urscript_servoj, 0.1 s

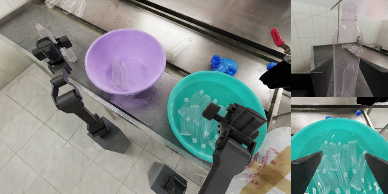R joints -1 70 74 -43 -1 -1, 358 -232 290, 77 0 -64, 0 -100 0, 86. L joints 68 97 60 34 1 -3, 198 714 269, 38 92 -5, 92 -38 5, 48. Camera 21 -53 840, 34 23 -91, 59 -81 1
servoj([-0.0099, 1.2304, 1.2996, -0.7551, -0.0137, -0.0124]) # right
rq_move(0) # right
servoj([1.1925, 1.6880, 1.0454, 0.5919, 0.0109, -0.0493]) # left
rq_move(114) # left

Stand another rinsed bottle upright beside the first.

servoj([1.2268, 1.8891, 1.0278, 0.8304, 0.0051, -0.0352]) # left
rq_move(130) # left
